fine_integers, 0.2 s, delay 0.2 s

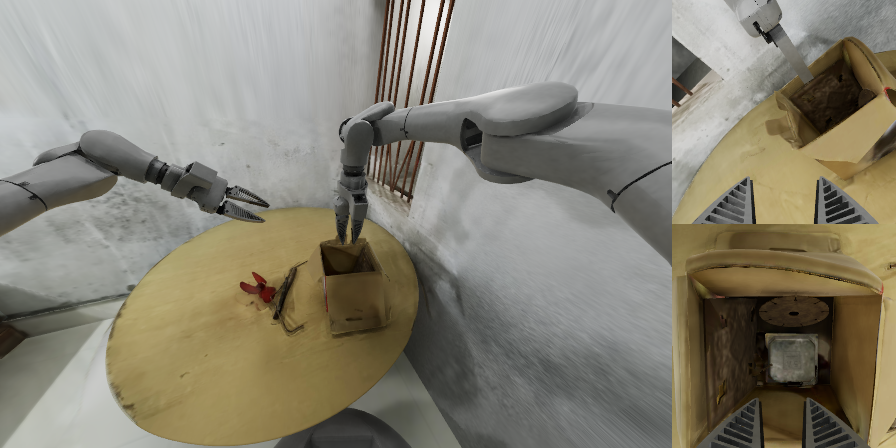R 578 -24 252, 10 2 -99, -17 99 0, 30. L 577 250 360, 32 -76 -57, -80 11 -59, 45. Base. Head 0 30. Camera 41 25 621, 87 -1 -49, -1 -100 0
57829,-2415,25168,-2628,30272,165,2993,57729,25038,36040,14580,-22044,13513,4507,0,0,0,0,5237

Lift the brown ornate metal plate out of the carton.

57839,-2411,25173,-2633,30267,157,2986,57743,25039,36067,14583,-22044,13522,4519,1973,-329,-75,0,5241
